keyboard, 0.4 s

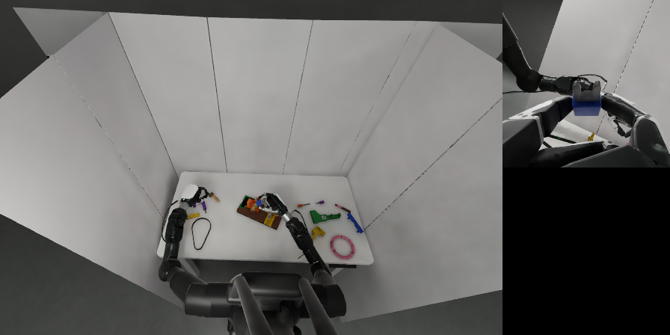R 53 930 539, -94 -23 -26, -17 -36 92, 25, tips -8 126 177, -6 173 177, -9 119 109, -35 125 113, -59 129 105. L -247 1055 658, 54 79 29, 17 -45 88, 0, tips 4 145 172, 6 162 174, 12 121 112, 39 124 115, 64 129 106. Camera 1200, 1 77 64, 100 -1 0

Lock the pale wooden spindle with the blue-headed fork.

R> d19 f7 w3 k5 e1 j9 x25
